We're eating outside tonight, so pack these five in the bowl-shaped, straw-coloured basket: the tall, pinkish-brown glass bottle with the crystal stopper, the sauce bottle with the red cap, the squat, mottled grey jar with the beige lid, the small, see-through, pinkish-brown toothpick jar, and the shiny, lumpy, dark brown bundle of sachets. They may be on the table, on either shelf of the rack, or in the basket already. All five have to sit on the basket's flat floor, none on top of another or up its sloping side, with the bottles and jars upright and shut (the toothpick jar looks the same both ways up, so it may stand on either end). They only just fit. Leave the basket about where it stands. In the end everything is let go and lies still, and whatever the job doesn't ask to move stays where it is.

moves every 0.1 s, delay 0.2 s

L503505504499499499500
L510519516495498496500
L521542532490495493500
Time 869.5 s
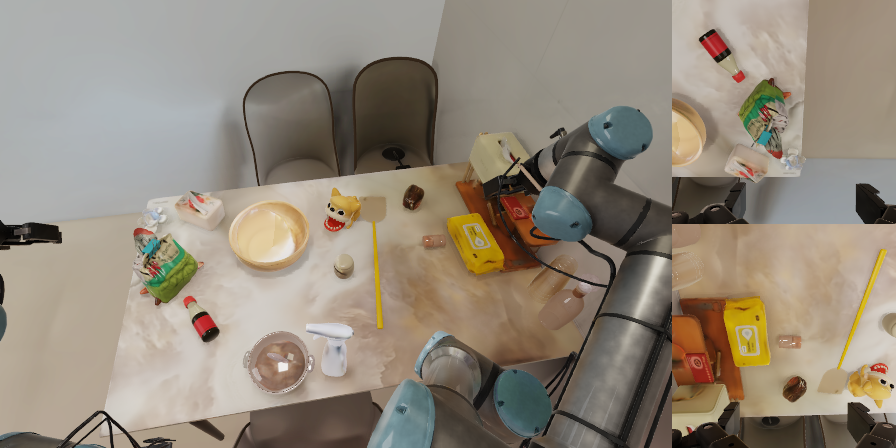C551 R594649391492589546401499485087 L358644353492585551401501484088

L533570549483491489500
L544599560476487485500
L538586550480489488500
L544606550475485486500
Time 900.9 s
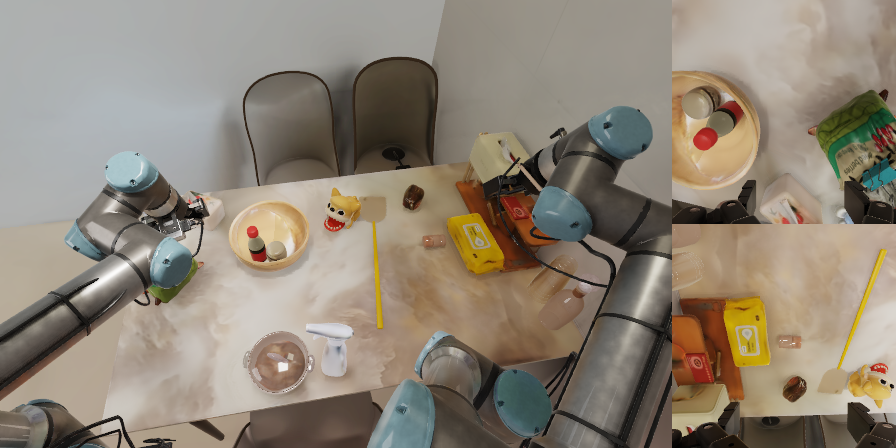C551 R594649391492589546401499485087 L400680392493593536407508463074

L432443452506509503500
L424438438508510505500
L423437426509511506500
L438450438507509505500
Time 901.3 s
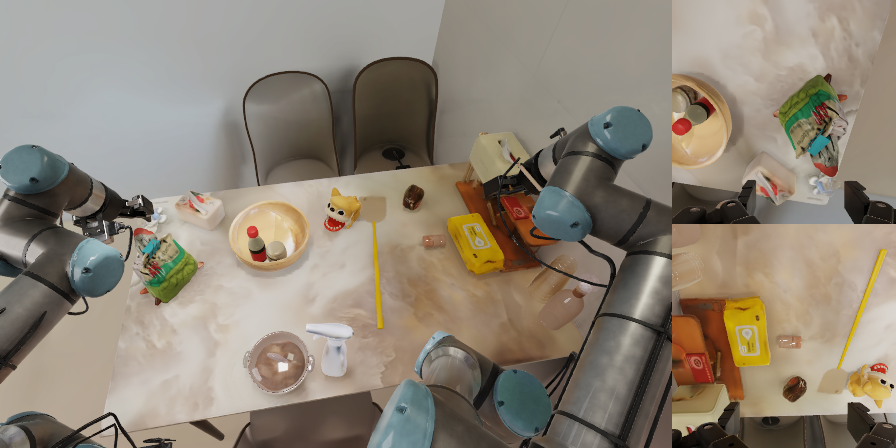C551 R594649391492589546401499485087 L380662379494591542404507472074

L440452432507509506500
L450460436506508506500
L460468445505506505500
L473478460504504504500
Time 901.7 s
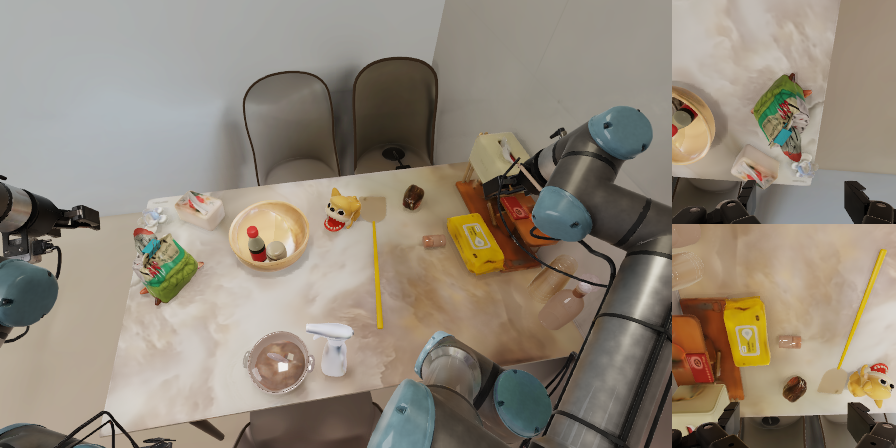C551 R594649391492589546401499485087 L365649363493587548402504480074

L484486475503502503500
L491492487
L496497494
L497499497
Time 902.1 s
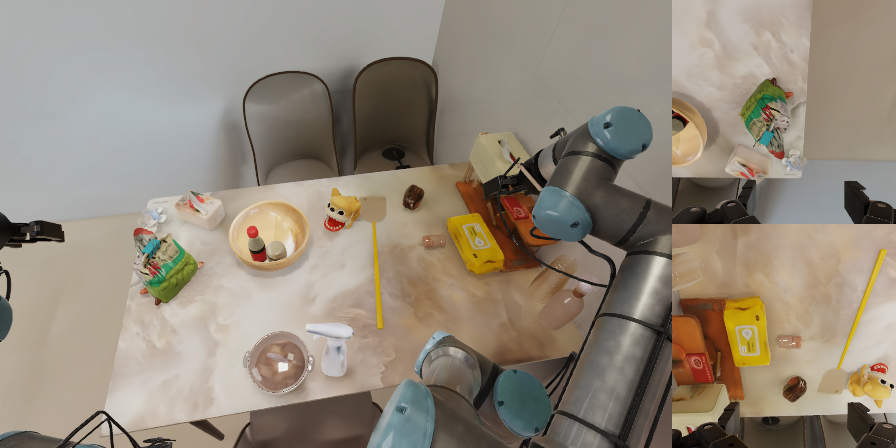C551 R594649391492589546401499485087 L358644354492586551401501484074

L499500499
hold
hold
R501500502
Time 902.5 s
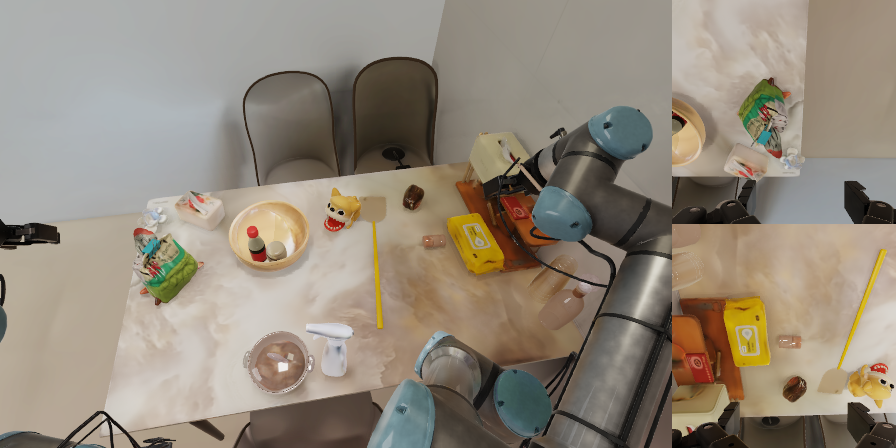C551 R594650391492589546401499486087 L358644353492585552401500484074

R503500508498502501500
R507501518496504503500
R511502531494507505500
R514505545492510507500
R516511560489513508500
R516519575487515509500
R514529589485517509500
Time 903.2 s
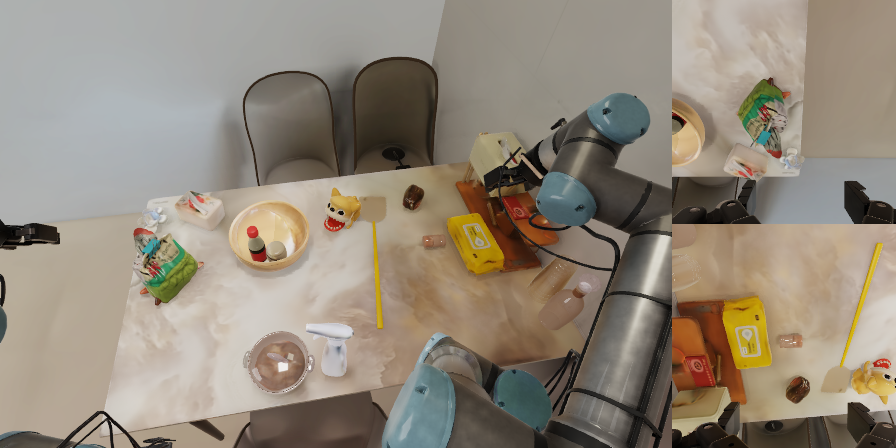C551 R597650399491591541401494492087 L358644353492585552401500484074

R509542601484519508500
R502556611482521507500
R499548588486516505500
R491560592486517503500
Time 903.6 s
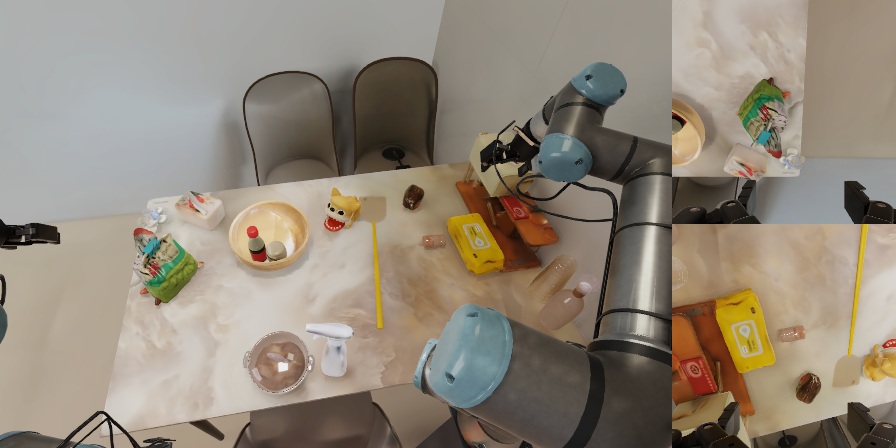C551 R600657421489595531401486508087 L358644353492585552401500484074

R483572594486518502500
R474589601485519501500
R477574580488516500500
R469586580487516499500
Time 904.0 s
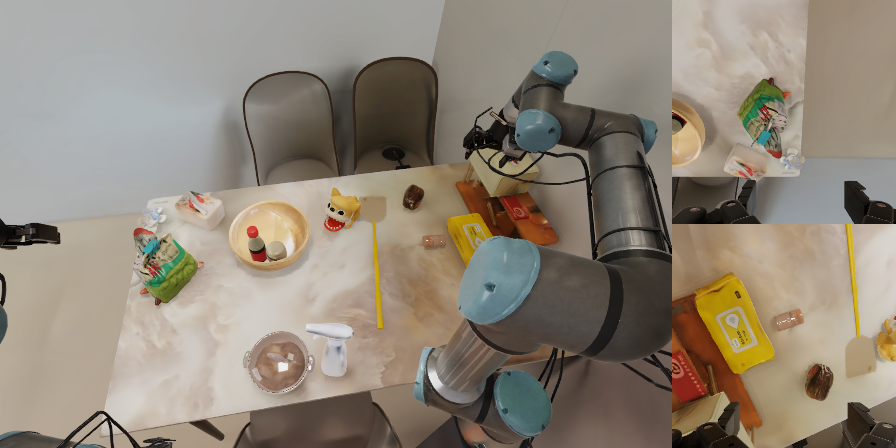C551 R598672443490597520404485524087 L358644353492585552401500484074

R463594577488516498500
R469576560490513498500
R463586559491513497500
R459590555491513497500
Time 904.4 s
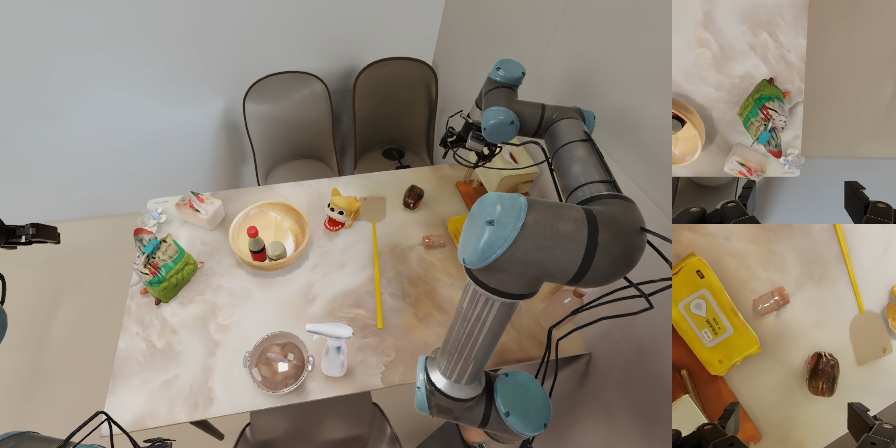C551 R590693462493599511408489538087 L358644353492585552401500484074

R455595551491513496500
R455593545492513496500
R460582536493511496500
R469563526495508496500
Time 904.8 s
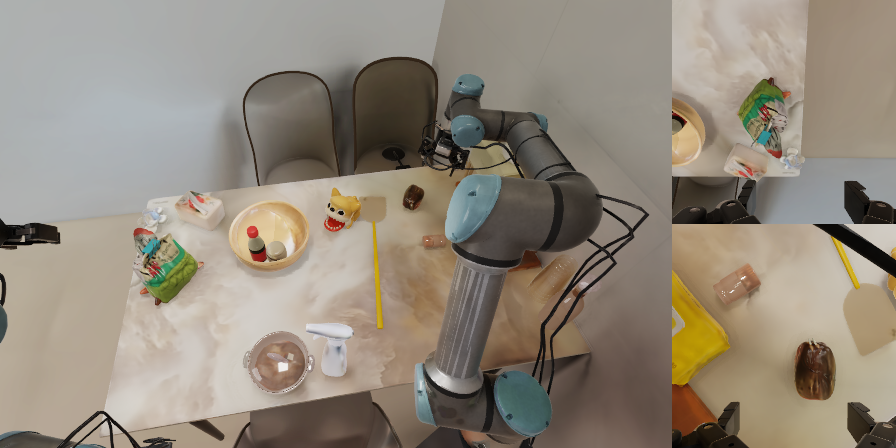C551 R581714475497600504413495548087 L358644353492585552401500484074

R479542516497505497500
R488525510498503498500
R493513505
R497506503
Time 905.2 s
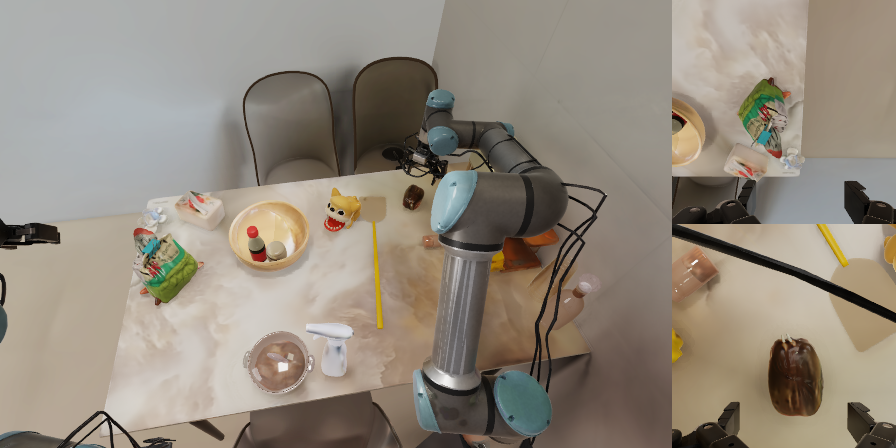C551 R574728480500600500416500554087 L358644353492585552401500484074

R498503502
R499502501
hold
hold
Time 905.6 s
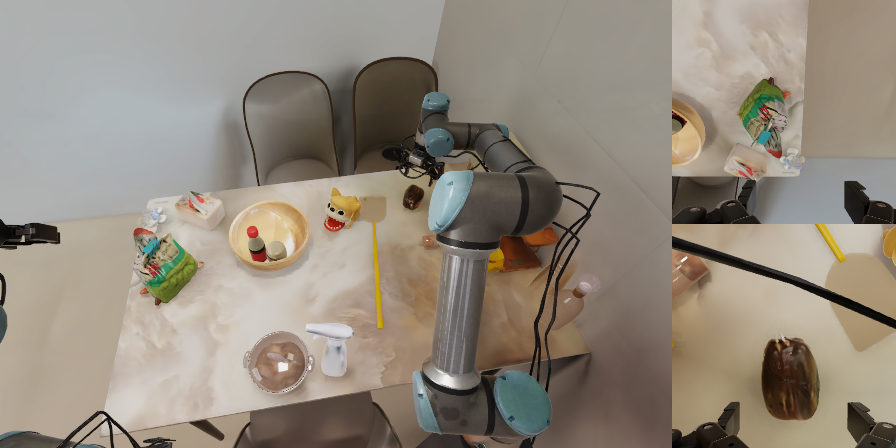C551 R573730481500600500416500555087 L358644353492585552401500484074

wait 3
R501505499
R502511499
R502512499
R503517499500501500500
R503519499
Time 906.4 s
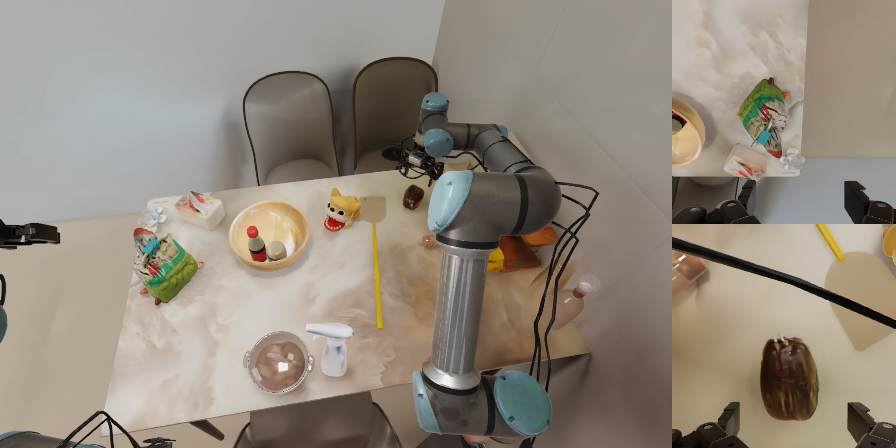C551 R573731481500600500416500555087 L358644353492585552401500484074

R503517499
R503519499
R502520499
R502522499
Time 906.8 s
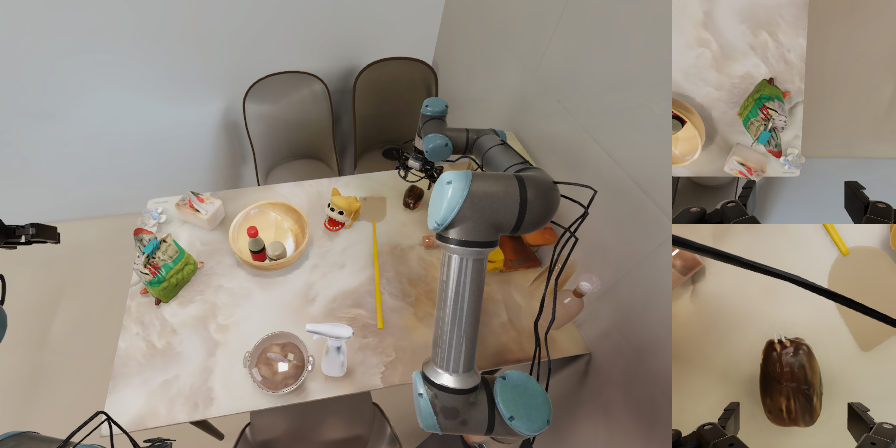C551 R573735481500600500417500555087 L358644353492585552401500484074

R501524499
R501525499
R501526499
R501523499
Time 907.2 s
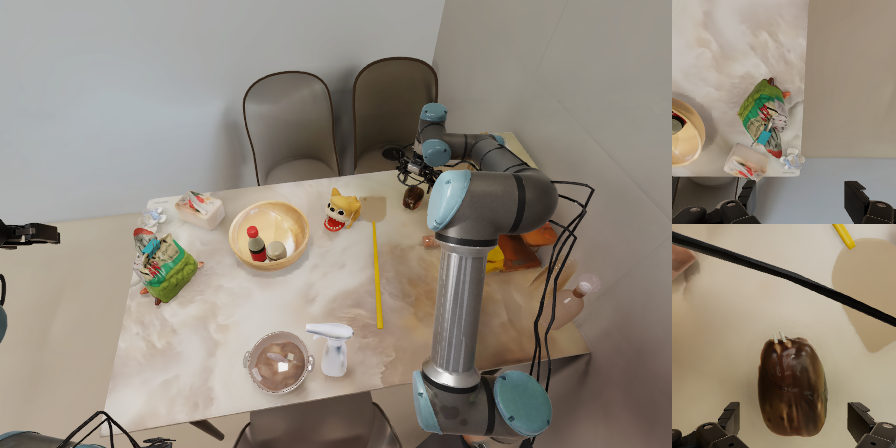C551 R573740481500600500417500555087 L358644353492585552401500484074

R501521499
R501516499500500500460
R501513499500500500460
R501509500500500500460
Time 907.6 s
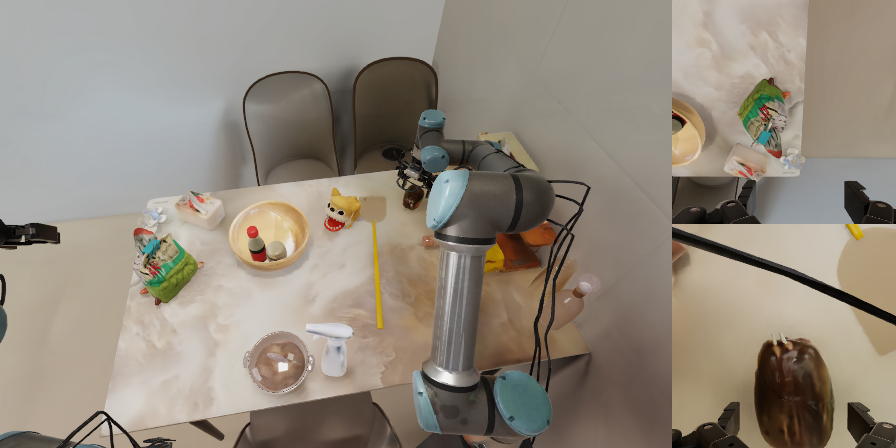C551 R573745481500600500417500555087 L358644353492585552401500484074

R501506500
R501504499500500500460
R501502499500500500460
R501502499500500500460
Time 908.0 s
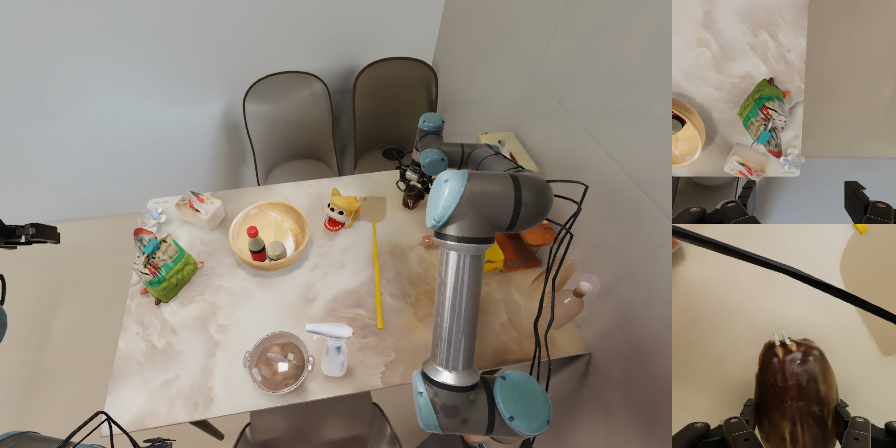C551 R573747481500600500417500555050 L358644353492585552401500484074

R501502499500500500460
R501502499500501501460
R501501499
hold
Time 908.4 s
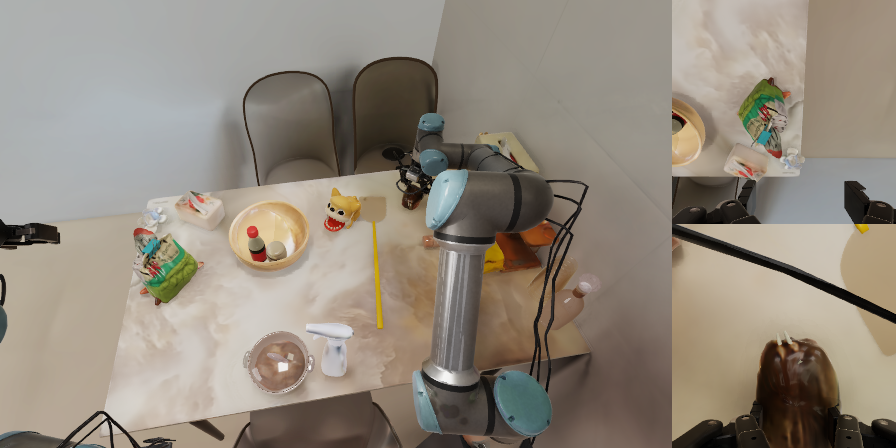C551 R573747481500600500417500555050 L358644353492585552401500484074

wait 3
R501493499
R501485499
R494467497499493500490
R488450495500486500490
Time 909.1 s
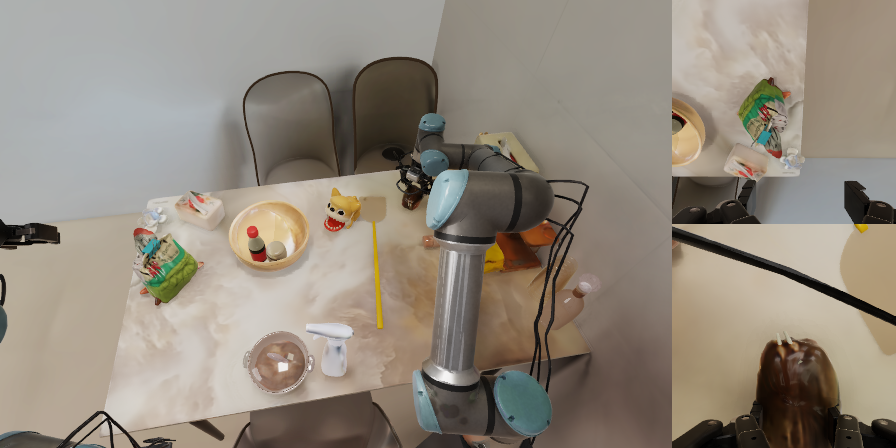C551 R574747481500600500417500556050 L358644353492585552401500484074

R476438492500478500490
R466433488501472500490
R457433484501469500490
R451435482501468500490
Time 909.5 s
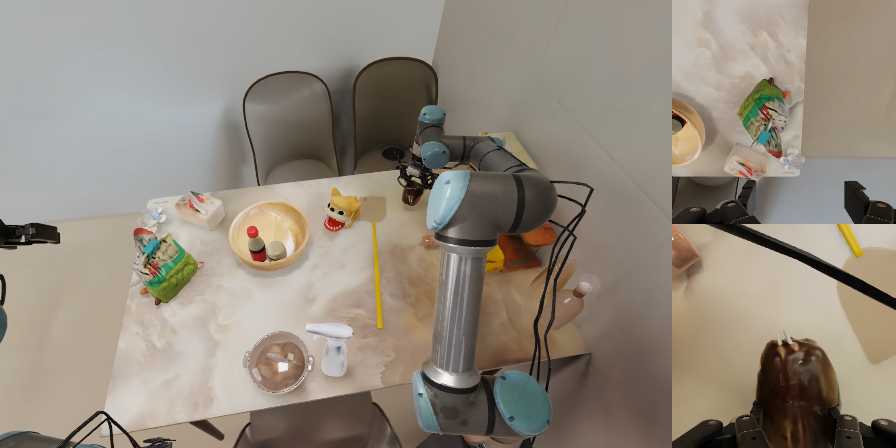C551 R570736479500600499411500545050 L358644353492585552401500484074

R447438479501467500490
R444440478500467500490
R441443477500467500490
R439444476500467500490
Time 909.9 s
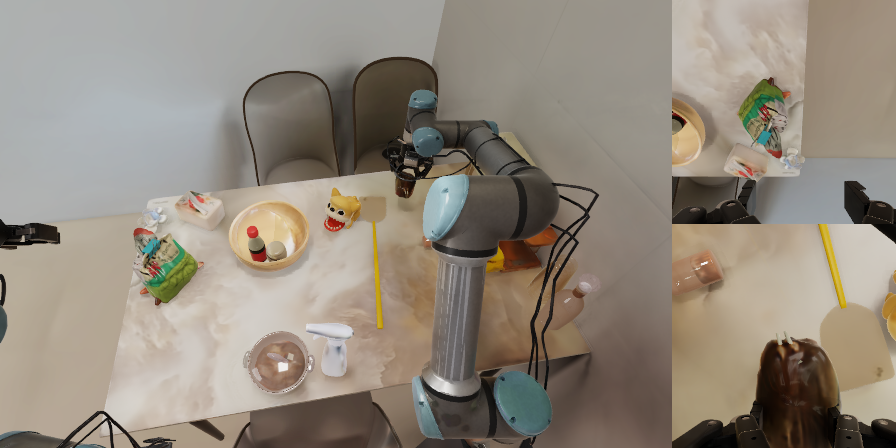C551 R559722475500600500402500520050 L358644353492585552401500484074

R437447476501466500490
R436448475501466500490
R451461481501474500490
R466472487501482500490
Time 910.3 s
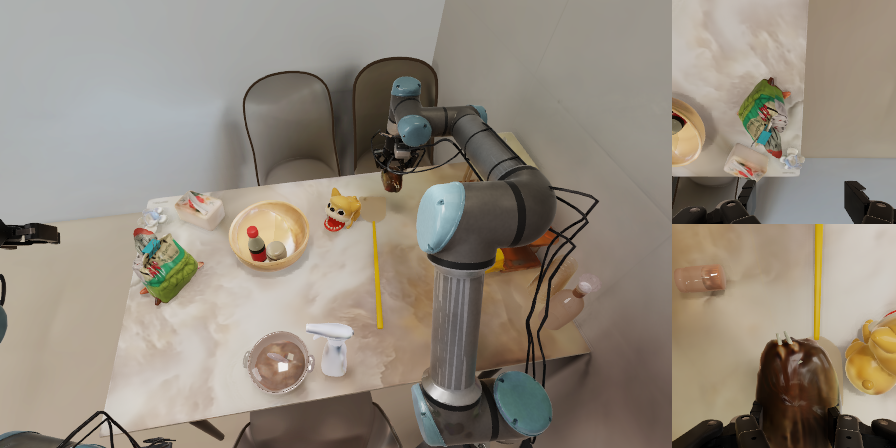C551 R544709469500600499400500492050 L358644353492585552401500484074

R481483492501490500490
R490490496500495500490
R495493498
R498495499
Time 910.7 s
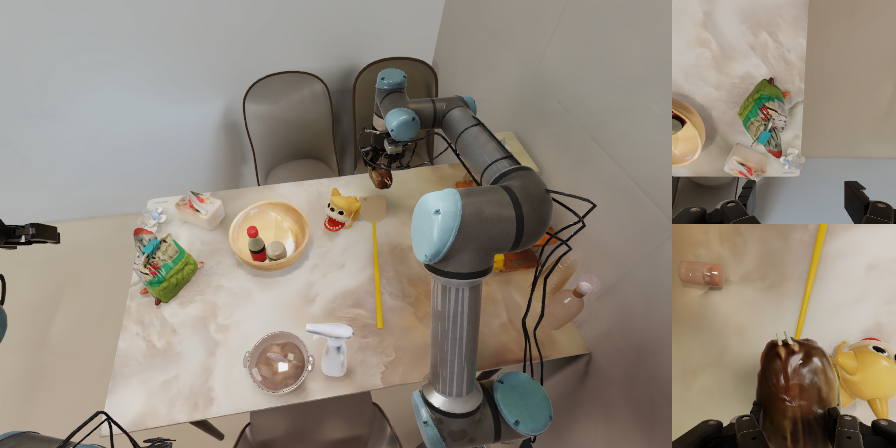C551 R536704466500600500403500478050 L358644353492585552401500484074

R499496500
R500498500
hold
hold
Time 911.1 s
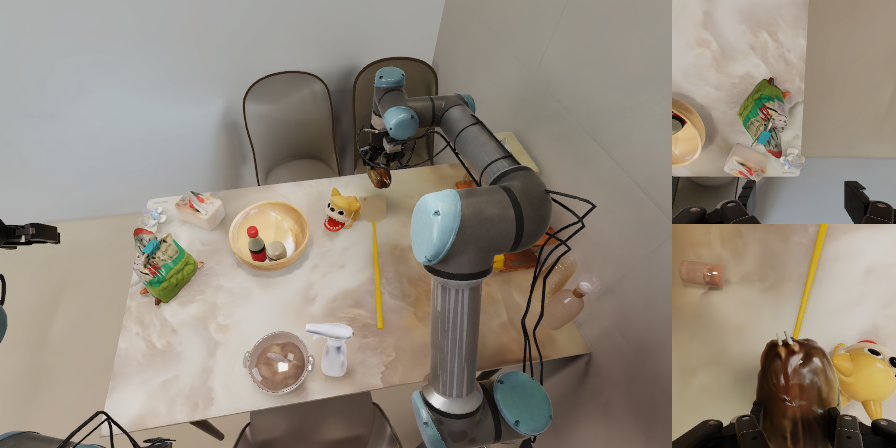C551 R535702466500600499403500476050 L358644353492585552401500484074

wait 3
R498501500500499500490
R493502499500495500490
R484504497500489500490
R472506495500481500490
R460508493500473500490
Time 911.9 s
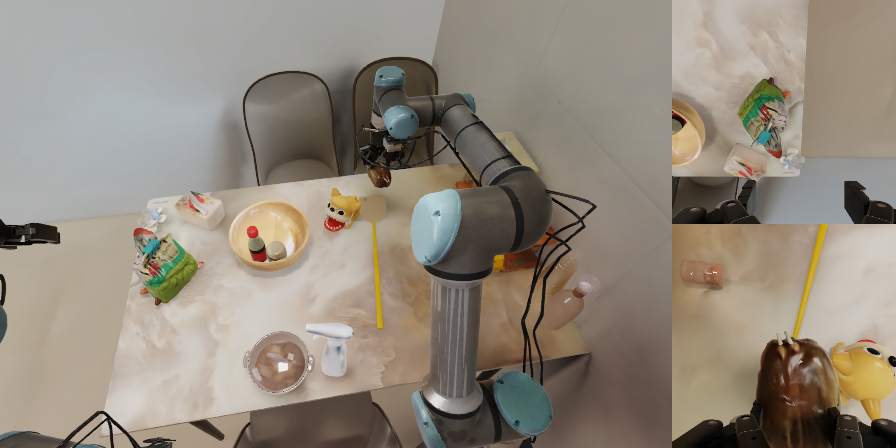C551 R535702466500600500403500475050 L358644353492585552401500484074

R449511491500465500490
R440512488500458500490
R431513484500452500490
R424515480500447500490
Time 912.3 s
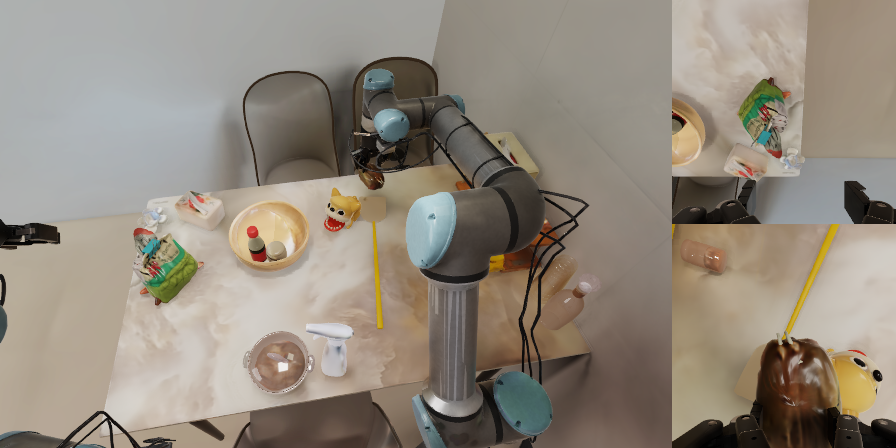C551 R525704464500600500412500453050 L358644353492585552401500484074

R418516476500444500490
R414517472500441500490
R412518468500439500490
R411518465500438500490
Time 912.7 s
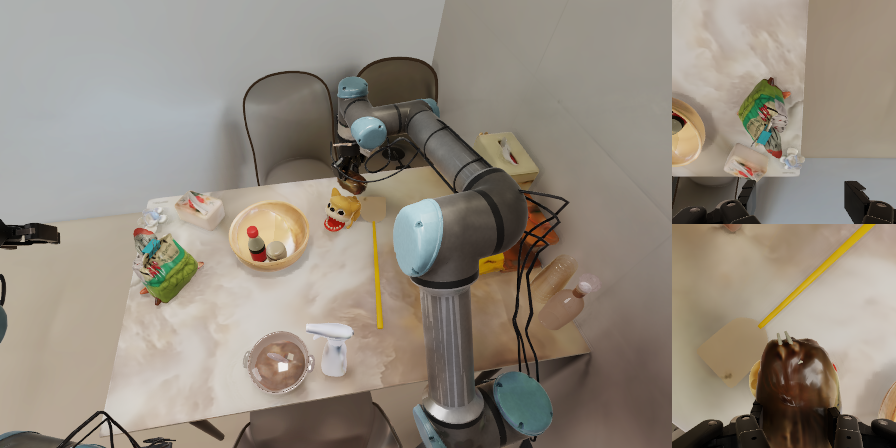C551 R507707459500600500440500420050 L358644353492585552401500484074

R412518462500438500490
R414518460500439500490
R418518459500441500490
R423517459500444500490
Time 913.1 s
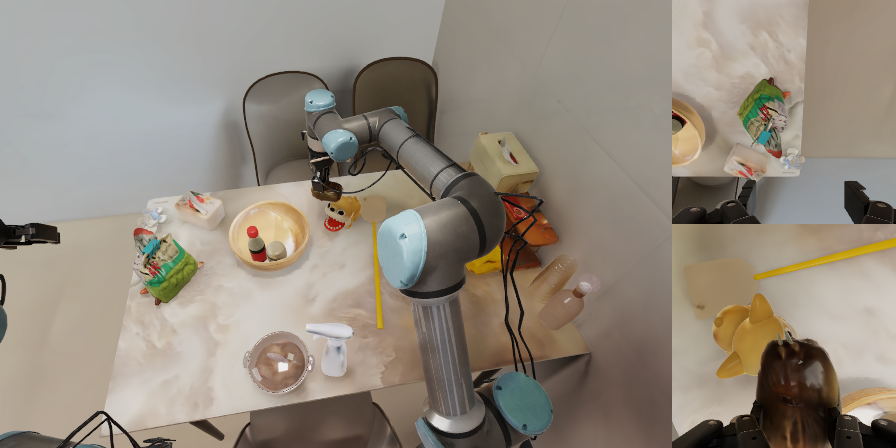C551 R486711450500600500487500401050 L358644353492585552401500484074

R430516460500448499490
R438515463500454499490
R447513467500461499490
R458511472500468500490
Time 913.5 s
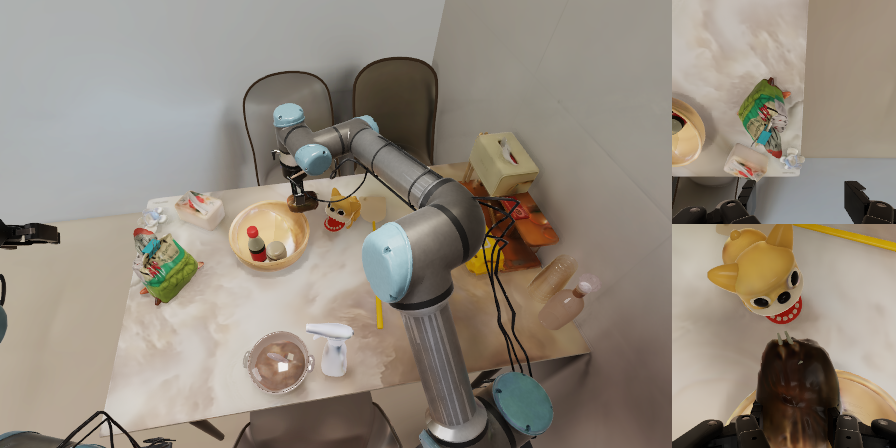C551 R468714440500600500532500405050 L358644353492585552401500484074

R470508479500477500490
R481506486500485500490
R488504492500491500490
R493503496499495500490
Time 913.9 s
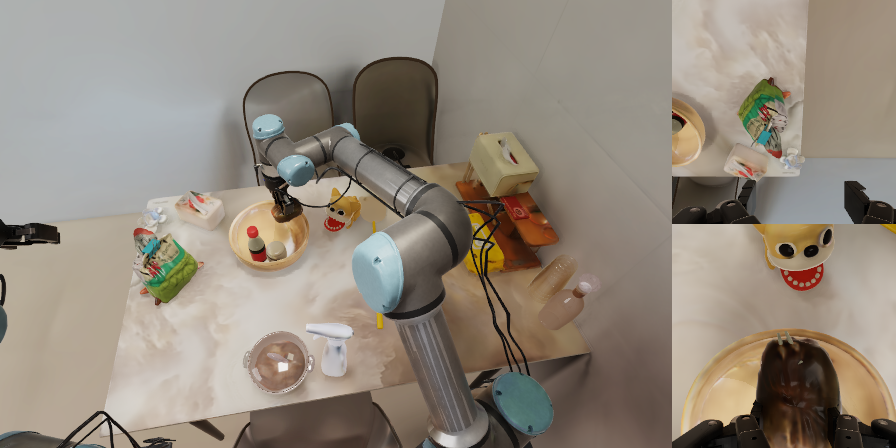C551 R459716434500600500554500416050 L358644353492585552401500484074

R496503498
R498502499
R499502499
R499502499
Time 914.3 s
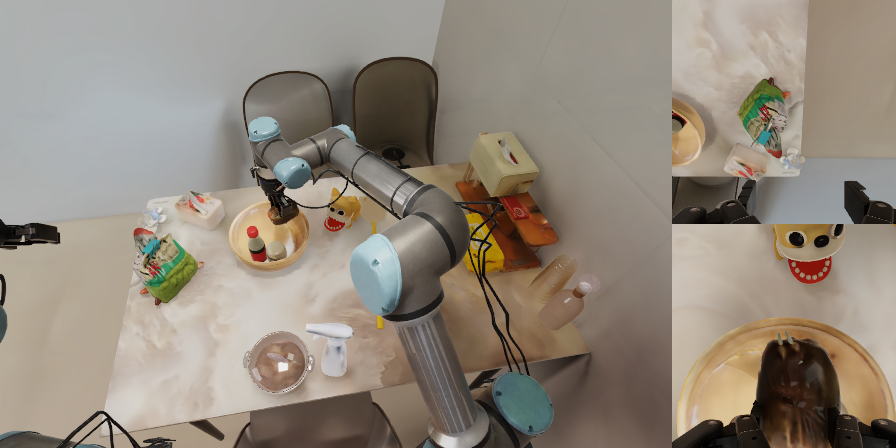C551 R458717433500600500558500418050 L358644353492585552401500484074

hold
hold
hold
hold
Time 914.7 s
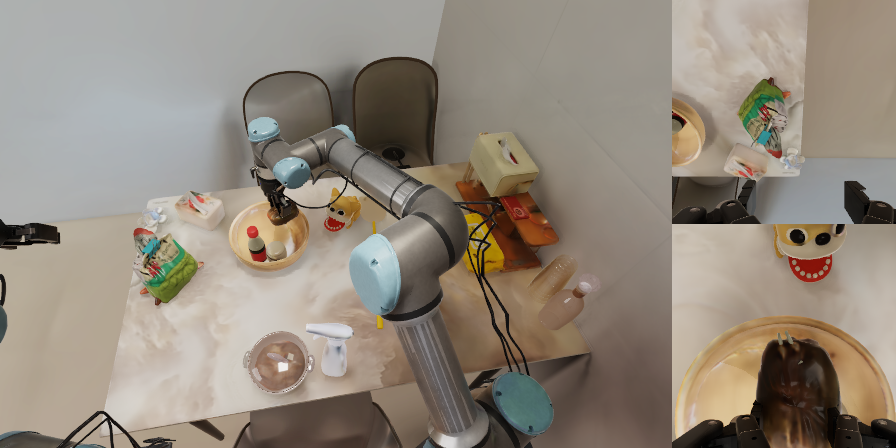C551 R458717433500600499558500419050 L358644353492585552401500484074

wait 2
R501506500
R502512500501501500490
R502515500
R503519500
R503521500
R503520500
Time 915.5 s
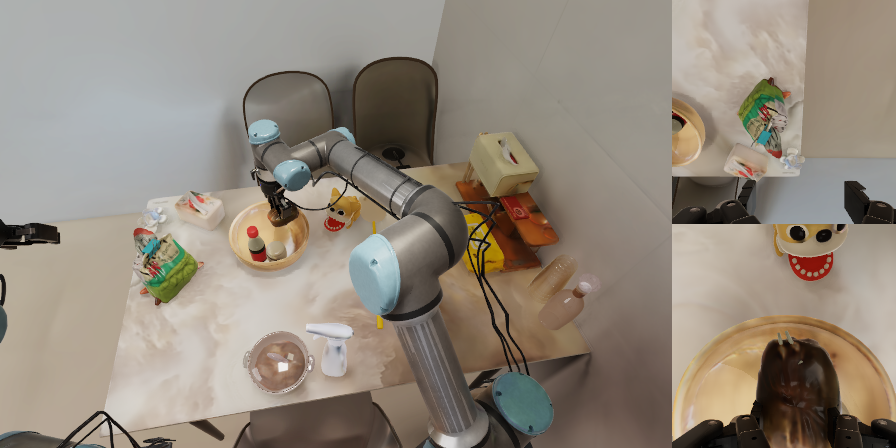C551 R458720433500600500558500418050 L358644353492585552401500484074

R503522500
R503523500
R502524501
R502524501
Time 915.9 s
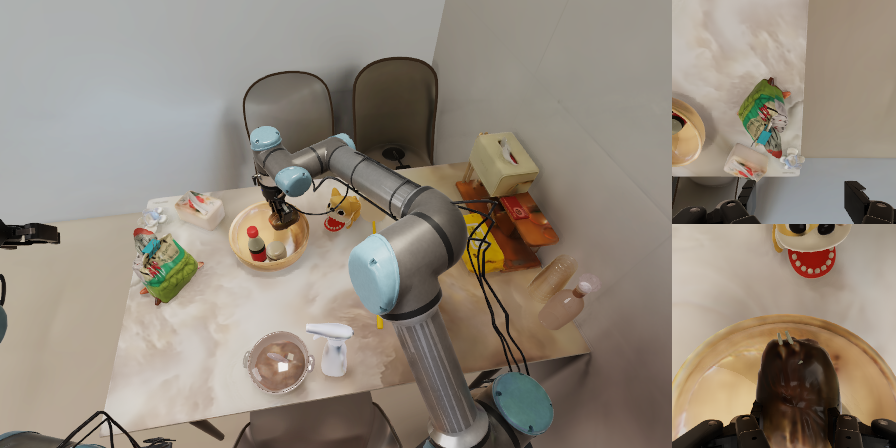C551 R458724433500600500558500418050 L358644353492585552401500484074

R502525501
R502525501
R502526500
R502525500
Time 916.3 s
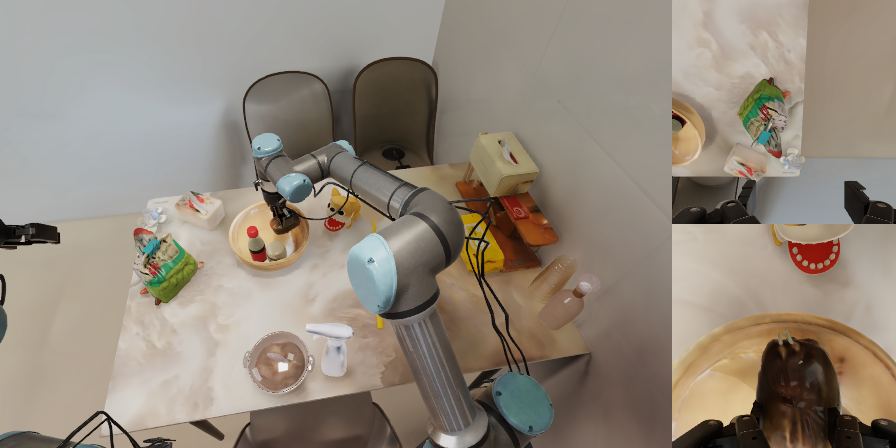C551 R458730433500600500558500418050 L358644353492585552401500484074

R502525500
R502525500
R501525500
R501525501
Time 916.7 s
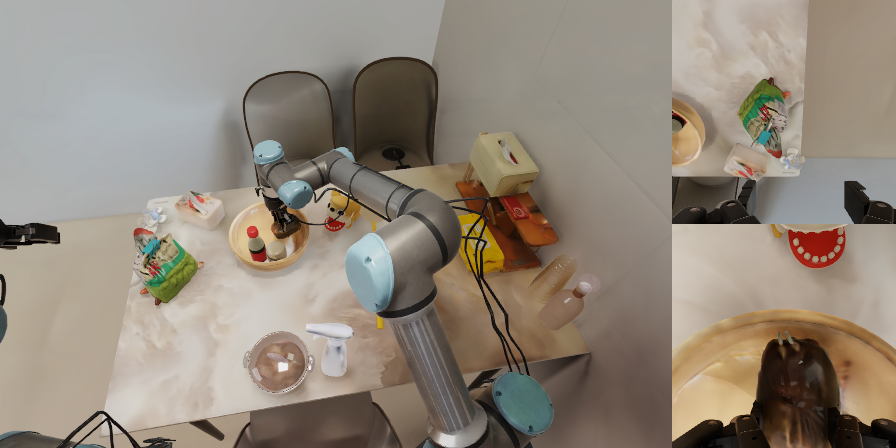C551 R458736433500600500558500418050 L358644353492585552401500484074

R501522501
R501519500
R502515500
R502512500
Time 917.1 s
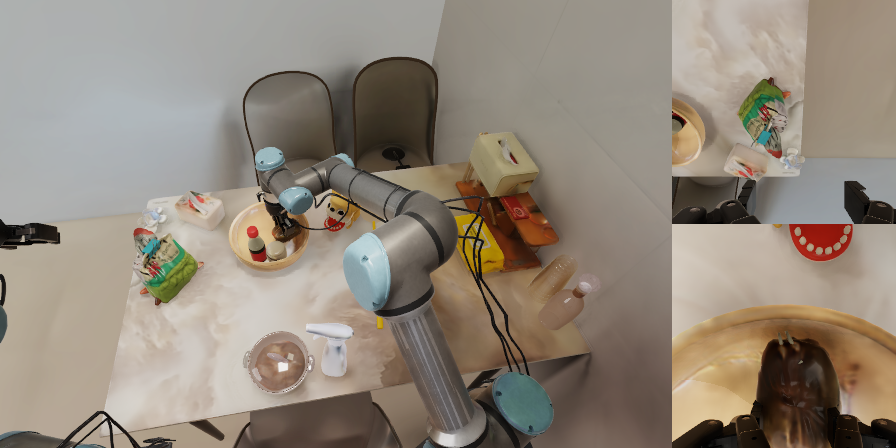C551 R458741433500600500558500418050 L358644353492585552401500484074

R502509500499501500519
R502506500499501500519
R502504500499501500519
R501503500500501500519
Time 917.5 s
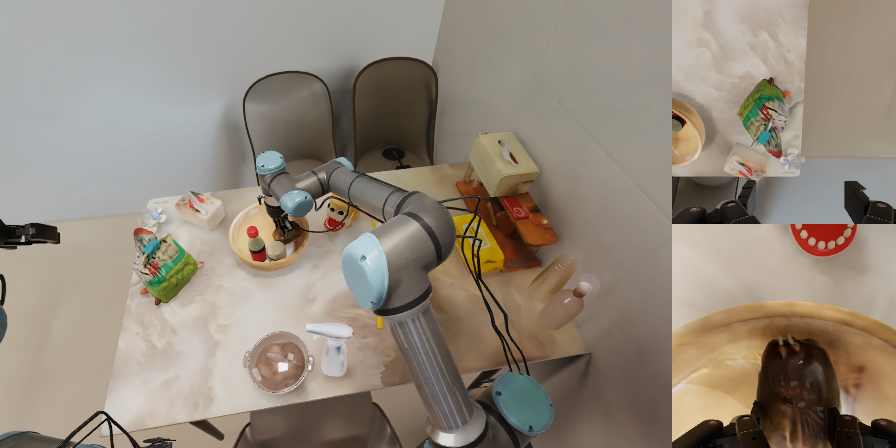C551 R458743433500600500557500418049 L358644353492585552401500484074

R501502500500500500519
hold
hold
hold
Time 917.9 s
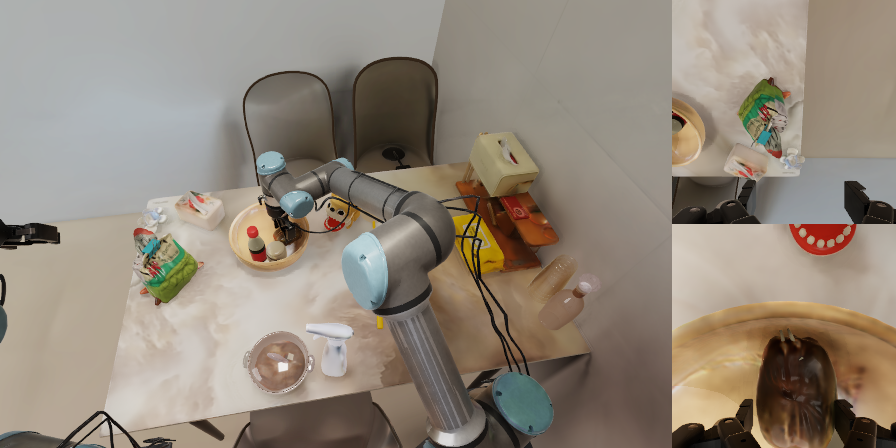C551 R458744433500600500557500418068 L358644353492585552401500484074

R501492500
R500485500
R507467500502503493500
R514448501505506488500
R526437501507509481500
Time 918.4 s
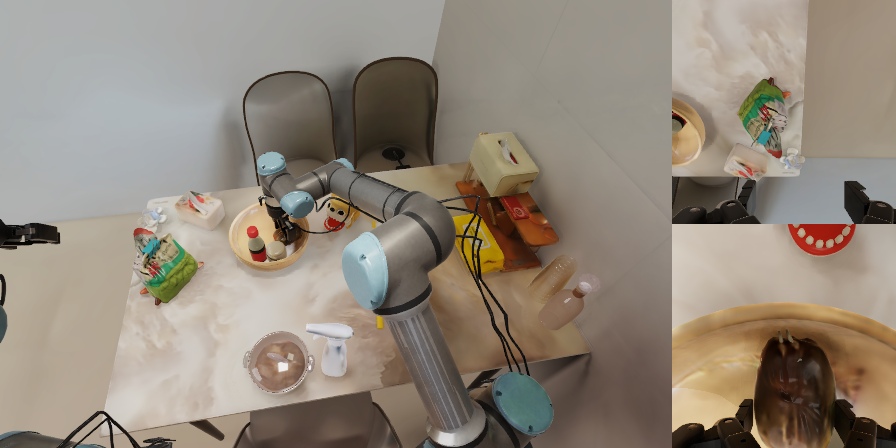C551 R459743433500600499557499418069 L358644353492585552401500484074

R536431499509510477500
R546431499510511474500
R553432498511512472500
R558435498511512472500
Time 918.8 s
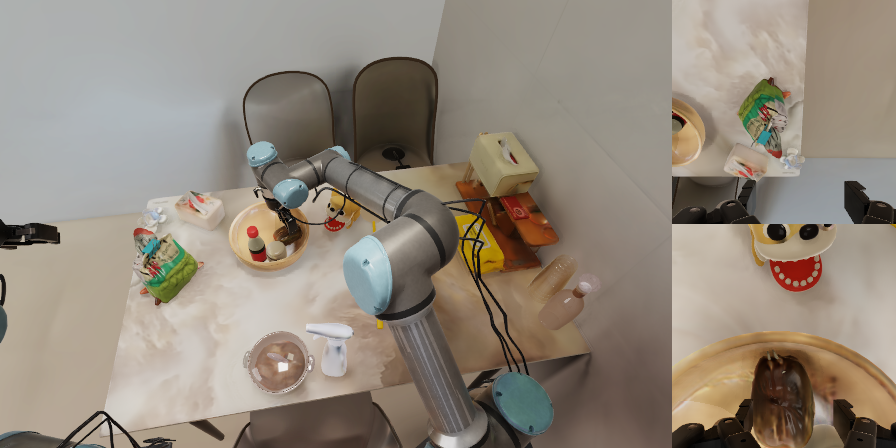C551 R466729433517599504550495414069 L358644353492585552401500484074

R561437498511513471500
R564439497511513471500
R565441497511513471500
R567443497511512471500
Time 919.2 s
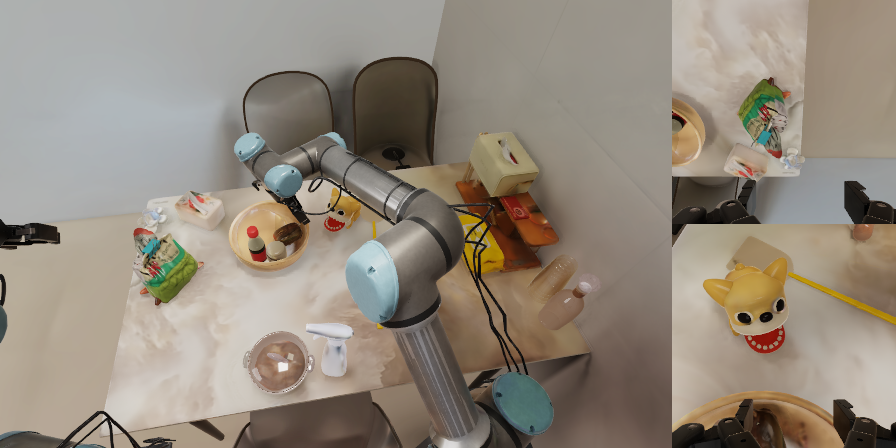C551 R480715433540591510539492408069 L358644353492585552401500484074

R568445497511512472500
R552458498509509479500
R535470499506506486500
R520481500504503492500
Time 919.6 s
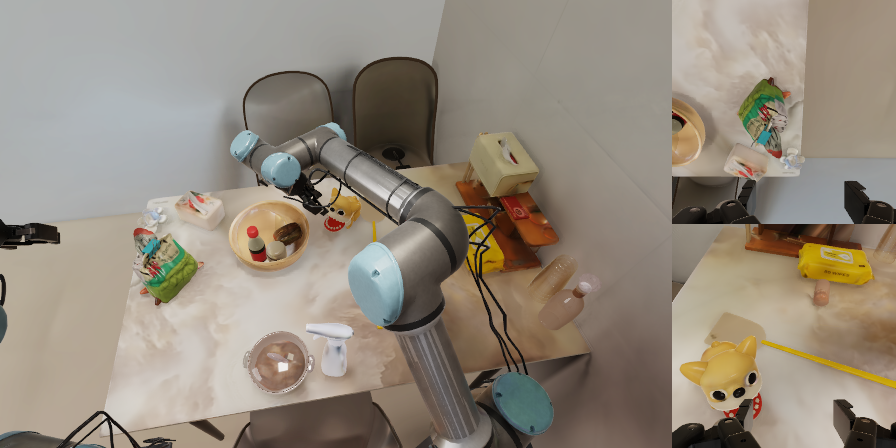C551 R496703432562578512528492404069 L358644353492585552401500484074

R509488500502502496500
R504492500
R502494500
R500496500
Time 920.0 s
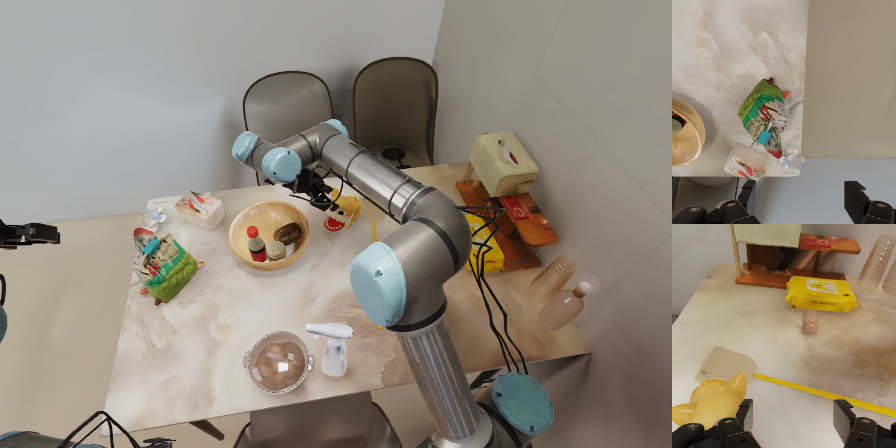C551 R501699432567573512525493403069 L358644353492585552401500484074

R500497500
hold
hold
hold
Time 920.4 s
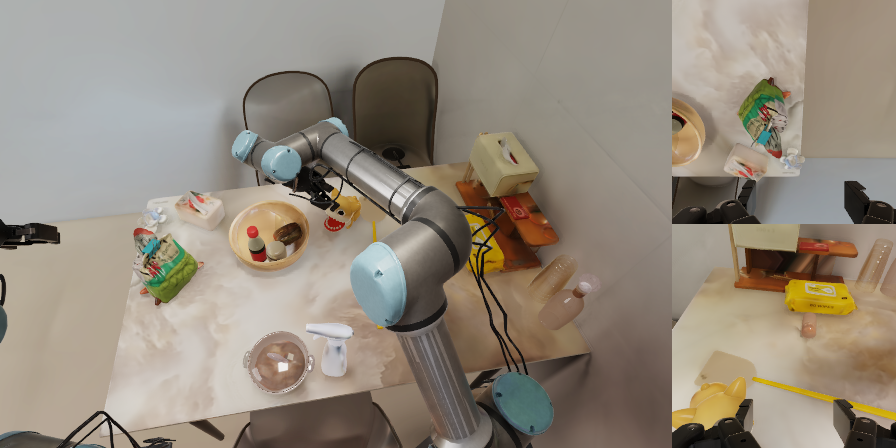C551 R502698432568573512524494403069 L358644353492585552401500484074

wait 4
R504505502
R517517508501501498500
R537533516502502497500
R561551522503504495500
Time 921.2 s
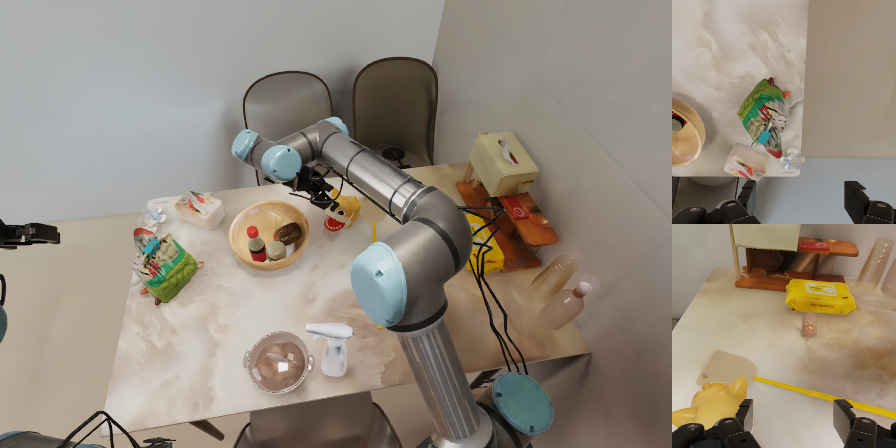C551 R502699432567573512524494403069 L358644353492585552401500484074

R585567523504505493500
R607579518505506492500
R589564511504505493500
R599566502504506493500
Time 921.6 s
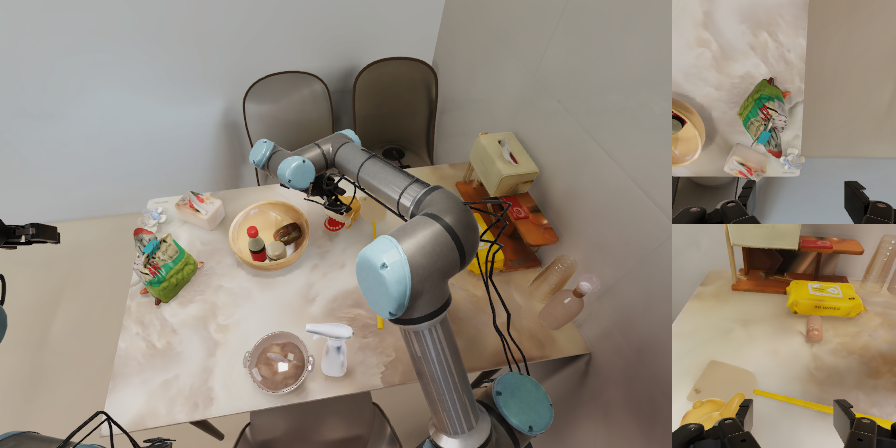C551 R517712438571570512521496402069 L358644353492585552401500484074

R605565491504507492500
R613565480504507491500
R590550481503506493500
R586545474503505493500
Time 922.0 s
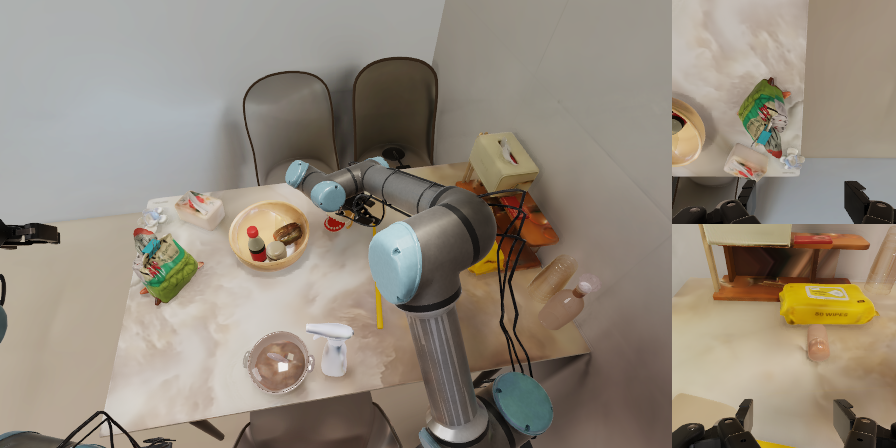C551 R541728439575565511515498401069 L358644353492585552401500484074

R574536472502505494500
R560528475502504495500
R542519481501503496500
R526511488
